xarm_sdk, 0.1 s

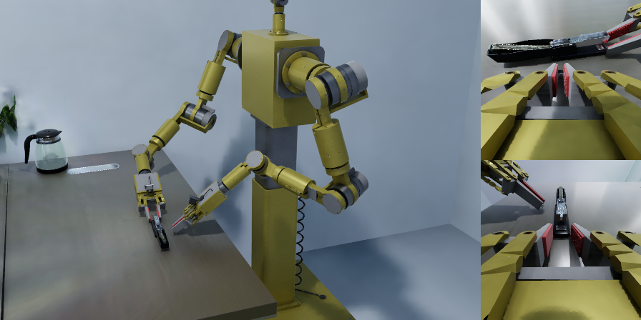R 477 34 17, 6 91 -40, 100 -6 0, 28. L 423 150 25, 74 -17 -65, -22 -98 0, 9. Base. Camera 810 1784 872, -33 -88 -34, -94 35 0
right.set_servo_cartesian([476.6, 33.5, 17.0, -179.9, -66.3, 86.3])
right.set_gripper_position(290)
left.set_servo_cartesian([423.5, 150.3, 25.1, 179.6, -49.4, -12.3])
left.set_gripper_position(87)
base.move(0.0, 0.0, 0.0)

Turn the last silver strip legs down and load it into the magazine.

right.set_servo_cartesian([476.7, 33.5, 17.0, -179.8, -66.2, 86.4])
right.set_gripper_position(170)
left.set_servo_cartesian([424.1, 149.3, 25.0, 179.5, -49.5, -12.3])
left.set_gripper_position(28)
